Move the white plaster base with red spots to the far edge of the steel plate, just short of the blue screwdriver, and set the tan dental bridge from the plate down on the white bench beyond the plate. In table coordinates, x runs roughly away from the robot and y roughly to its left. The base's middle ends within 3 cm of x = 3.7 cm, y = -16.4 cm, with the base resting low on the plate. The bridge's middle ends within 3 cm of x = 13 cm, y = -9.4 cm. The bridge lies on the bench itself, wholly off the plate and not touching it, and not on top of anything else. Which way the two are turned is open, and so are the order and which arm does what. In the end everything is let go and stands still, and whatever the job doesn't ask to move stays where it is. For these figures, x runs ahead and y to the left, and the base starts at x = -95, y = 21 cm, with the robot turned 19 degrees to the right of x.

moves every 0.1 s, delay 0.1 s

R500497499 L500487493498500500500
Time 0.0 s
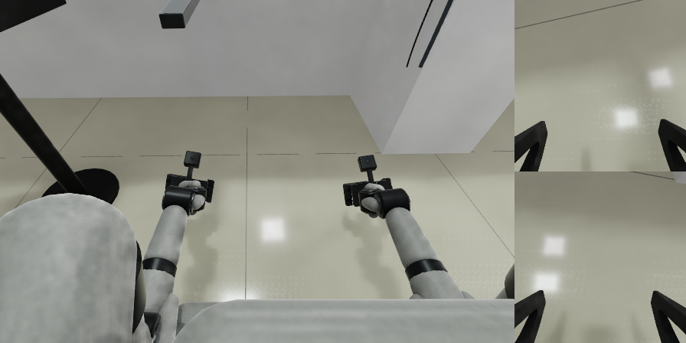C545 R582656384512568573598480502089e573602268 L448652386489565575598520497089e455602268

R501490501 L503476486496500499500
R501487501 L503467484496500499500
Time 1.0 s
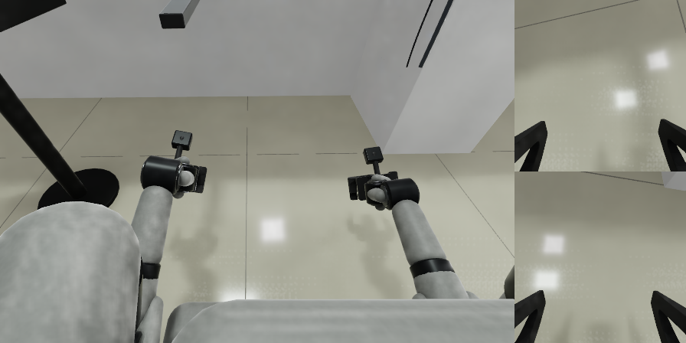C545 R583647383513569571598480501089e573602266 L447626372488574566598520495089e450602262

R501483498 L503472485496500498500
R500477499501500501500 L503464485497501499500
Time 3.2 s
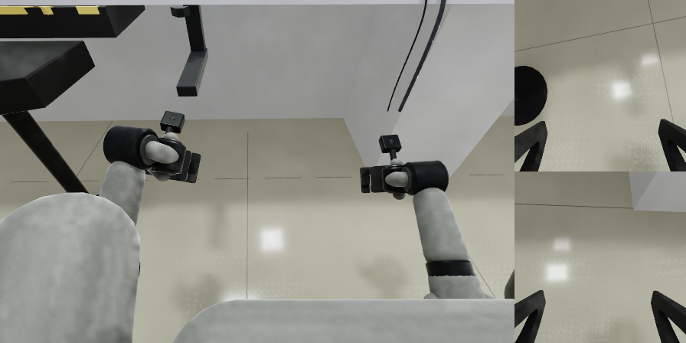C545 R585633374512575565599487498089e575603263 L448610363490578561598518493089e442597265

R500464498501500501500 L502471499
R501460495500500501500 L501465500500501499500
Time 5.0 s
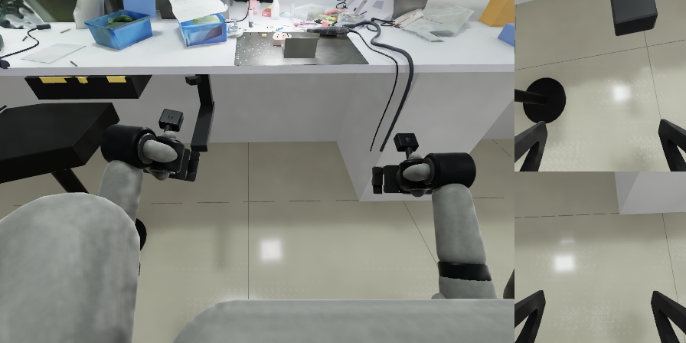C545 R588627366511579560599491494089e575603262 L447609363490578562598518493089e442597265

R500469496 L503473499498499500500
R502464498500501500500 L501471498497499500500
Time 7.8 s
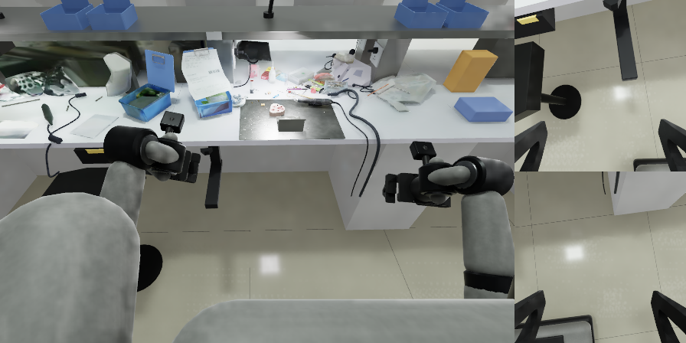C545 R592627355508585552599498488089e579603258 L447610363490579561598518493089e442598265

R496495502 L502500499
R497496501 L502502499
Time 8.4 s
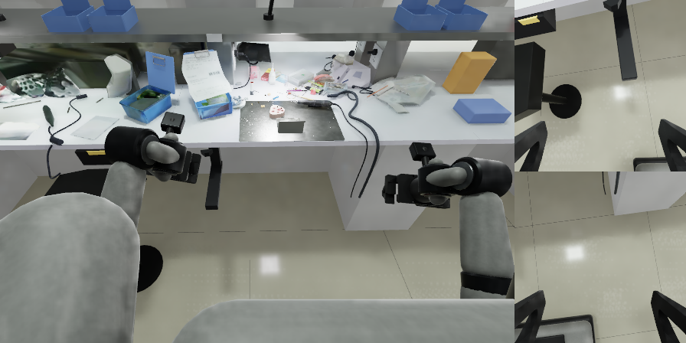C545 R591627355507585553599499489089e578604257 L448611363490579561598518493089e442598265

R499498501
hold
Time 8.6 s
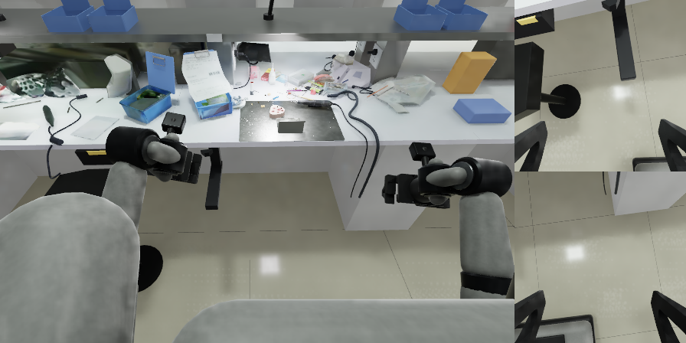C545 R591627355507585553599499489089e578604258 L448611363490579561598518493089e442598265

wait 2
B505500503
B510500505
B515500508
B518500508
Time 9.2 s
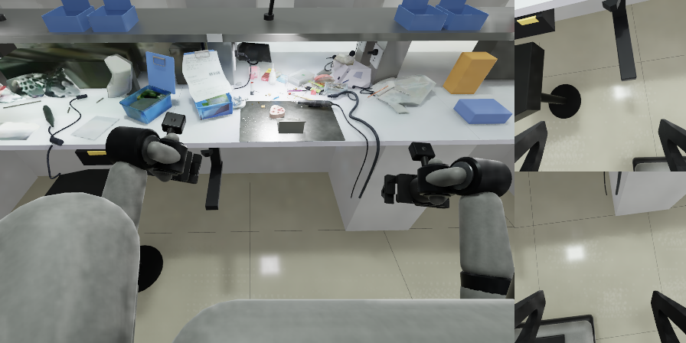C545 R591627355507585553599499489089e578604257 L448611363490579561598518493089e442598265

B519500509
B519500509
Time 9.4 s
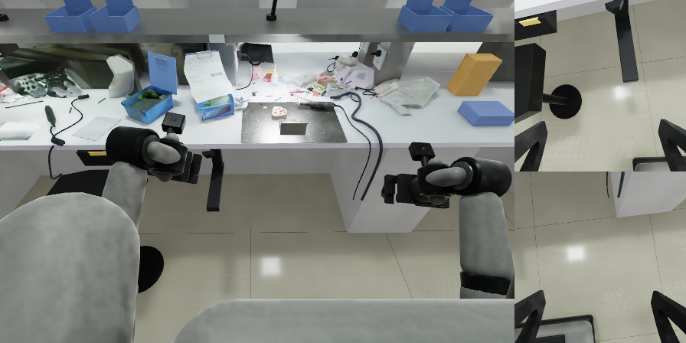C545 R591627355507585553599499489089e578604257 L448611363490579561598518493089e442598265

B519500509
B519500509
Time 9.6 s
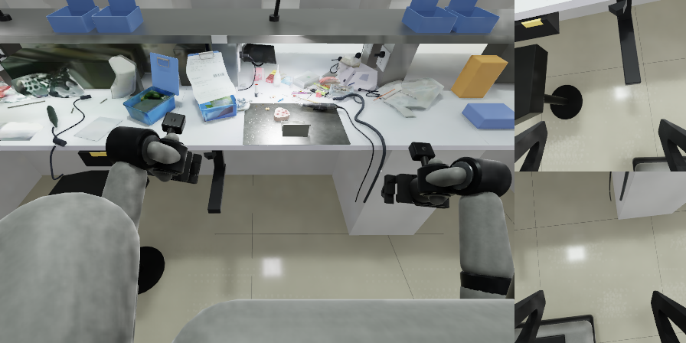C545 R591627355507585553599499489089e578604257 L448611363490579561598518493089e442598265

B519500509
B519500509
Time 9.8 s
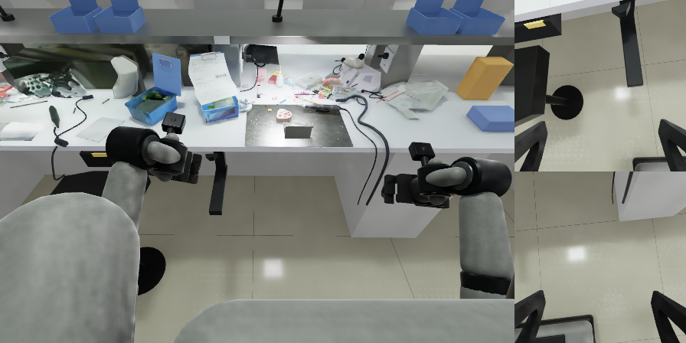C545 R591627355507585553599499489089e578604257 L448611363490579561598518493089e442598265

B519500509
B519500509
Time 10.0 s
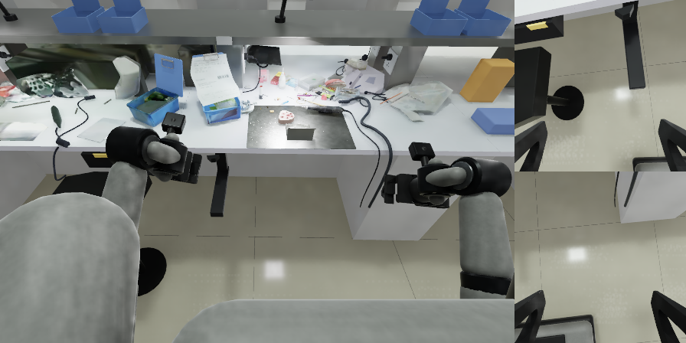C545 R591627355507585553599499489089e578604257 L448611363490579561598518493089e442598265

B519500509
B519500509
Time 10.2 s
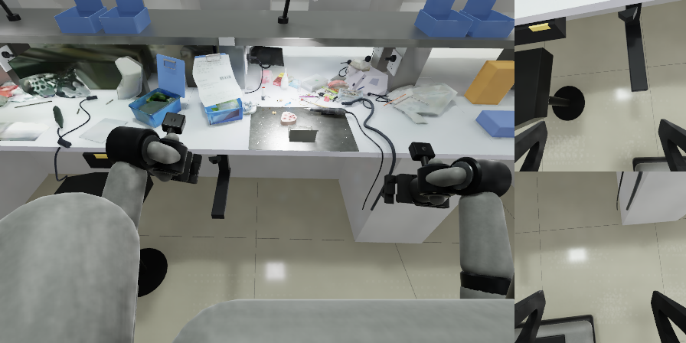C545 R591627355507585553599499489089e578604257 L448611363490579561598518493089e442598265

B519501509
B519501509
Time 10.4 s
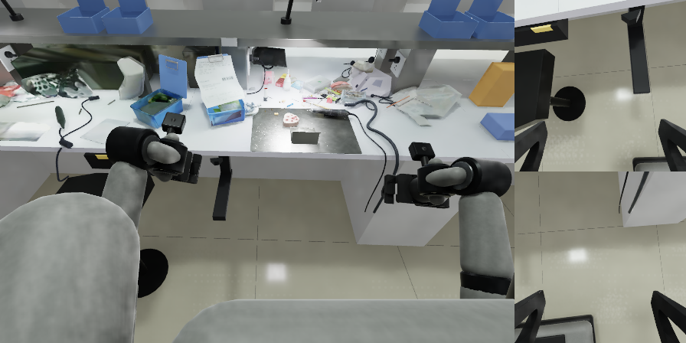C545 R591627355507585553599499489089e578604257 L448611363490579561598518493089e442598265

B520501509
B520501509
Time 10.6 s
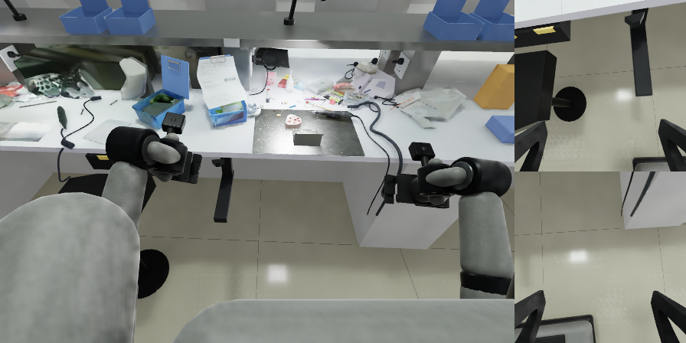C545 R591627355507585553599499489089e578604257 L448611363490579561598518493089e442598265

B520501509
B519501509
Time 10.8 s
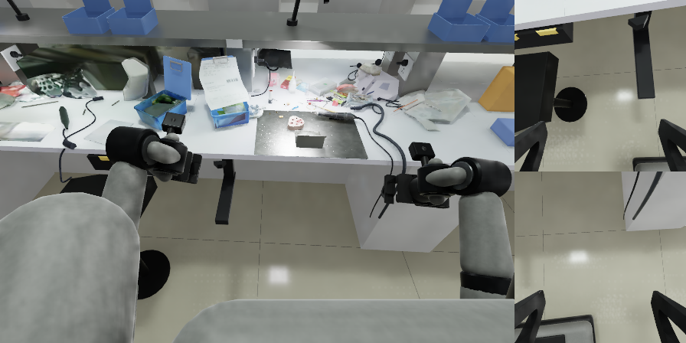C545 R591627355507585553599499489089e578604257 L448611363490579561598518493089e442598265

B519501509
B519500509
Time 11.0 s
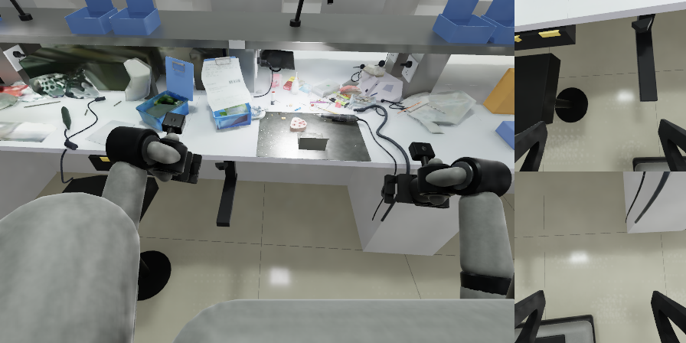C545 R591627355507585553599499489089e578604257 L448611363490579561598518493089e442598265

B519500509
B519500509
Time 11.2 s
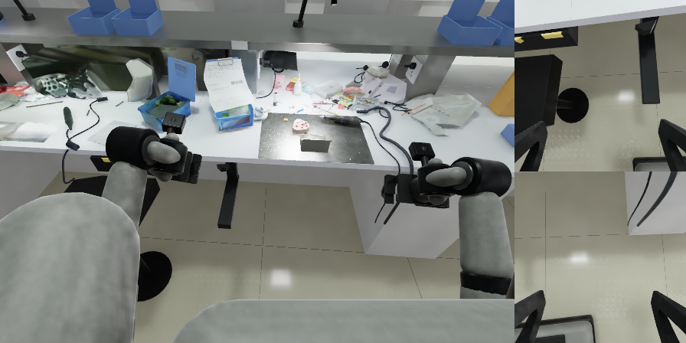C545 R591627355507585553599499489089e578604257 L448611363490579561598518493089e442598265

B519501509
B519501509
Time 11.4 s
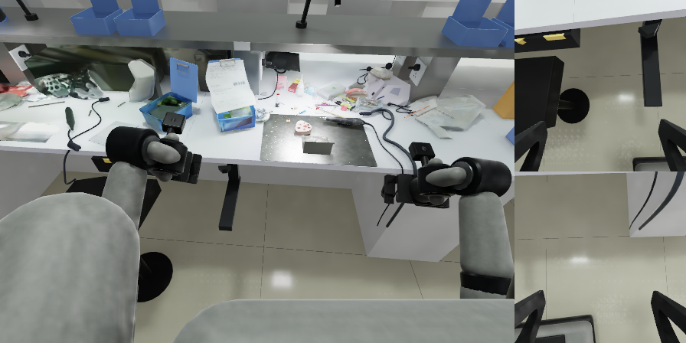C545 R591627355507585553599499489089e578604257 L448611363490579561598518493089e442598265

B519501509
B519501509
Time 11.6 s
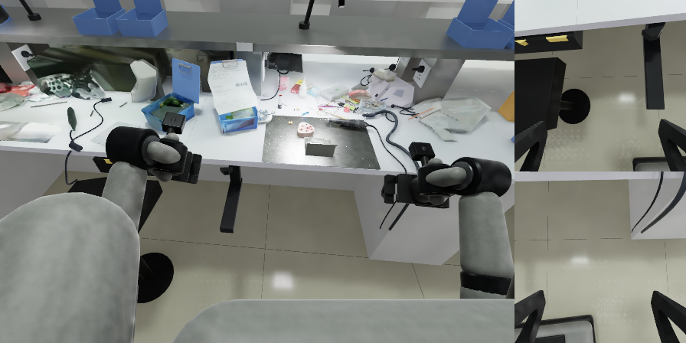C545 R591627355507585553599499489089e578604257 L448611363490579561598518493089e442598265

B520501509
B520501509
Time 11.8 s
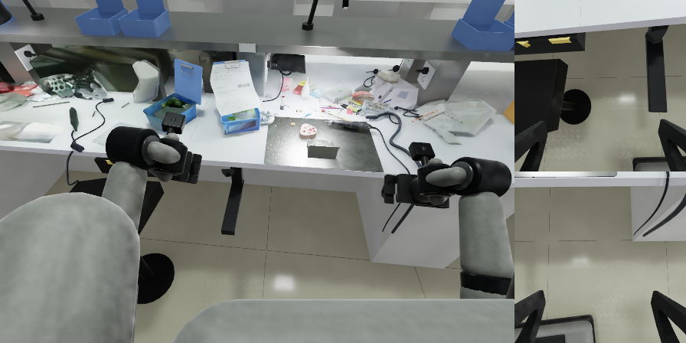C545 R591627355507585553599499489089e578604257 L448611363490579561598518493089e442598265

B520501510
B519500510
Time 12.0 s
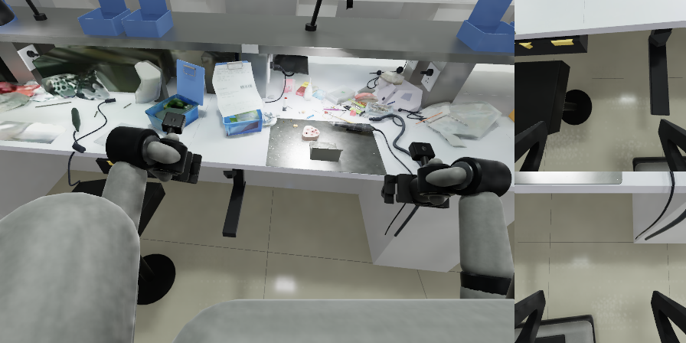C545 R591627355507585553599499489089e578604257 L448611363490579561598518493089e442598265

B519500509
B519500509
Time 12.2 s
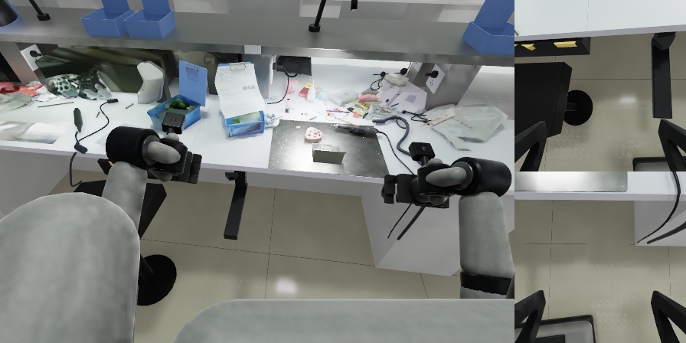C545 R591627355507585553599499489089e578604257 L448611363490579561598518493089e442598265

B519501509
B519501509
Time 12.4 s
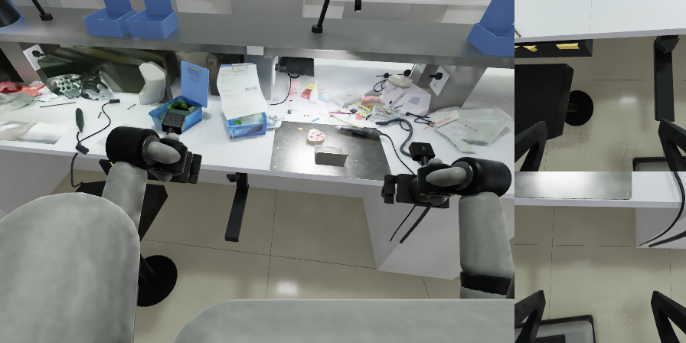C545 R591627355507585553599499489089e578604257 L448611363490579561598518493089e442598265

B519501509
B519501509
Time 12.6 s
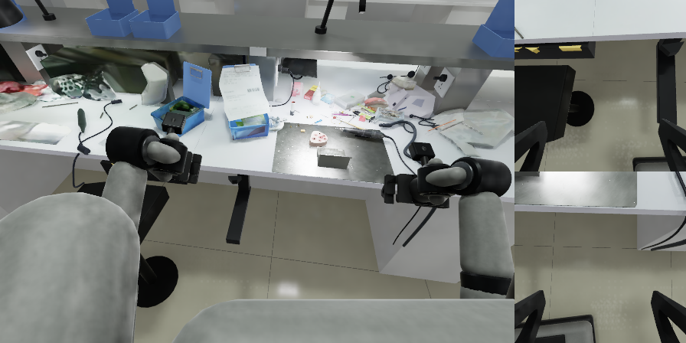C545 R591627355507585553599499489089e578604257 L448611363490579561598518493089e442598265

B519501509
B520501509
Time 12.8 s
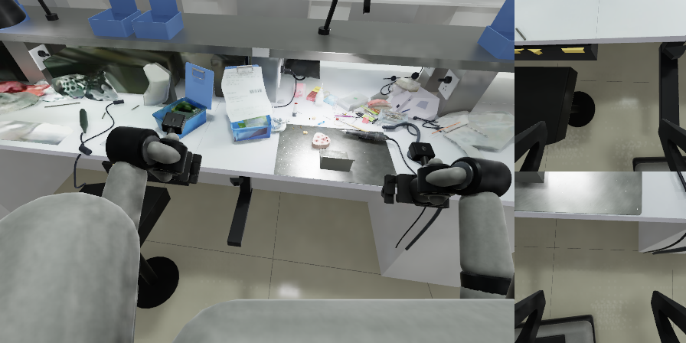C545 R591627355507585553599499489089e578604257 L448611363490579561598518493089e442598265

B520500509
B520500509
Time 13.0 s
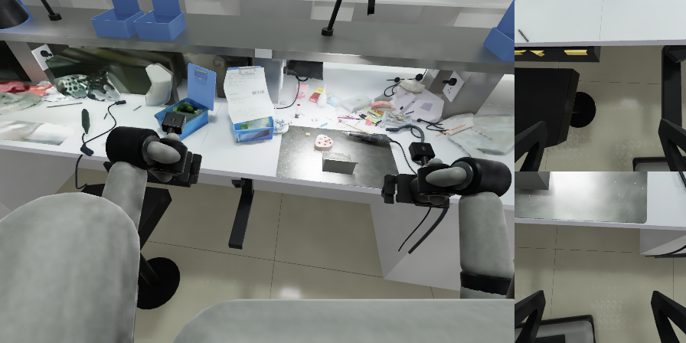C545 R591627355507585553599499489089e578604257 L448611363490579561598518493089e442598265

B519500509
B519501509
